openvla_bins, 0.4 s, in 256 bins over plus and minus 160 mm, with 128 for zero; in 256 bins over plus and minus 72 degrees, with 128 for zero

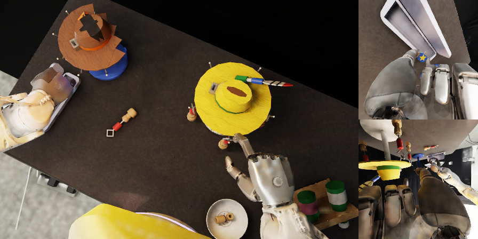R 129 73 746, -47 -41 78, -33 90 28, 38, tips -45 -70 196, -43 -119 200, -22 -78 100, -2 -81 93, 16 -87 81. L -357 -82 938, -39 -3 92, 42 -90 15, 28, tips -44 77 190, -42 118 196, -20 79 100, 0 81 94, 18 85 83. Camera 955, 0 -22 -98

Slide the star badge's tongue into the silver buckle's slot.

128 128 128 128 128 128 101 128 128 128 128 128 128 128 128 128 128 128 128 128 128 128 132 132 125 125 131 128 0 128 128 128 128 128 128 128 128 128 128 128 128 128 128 128
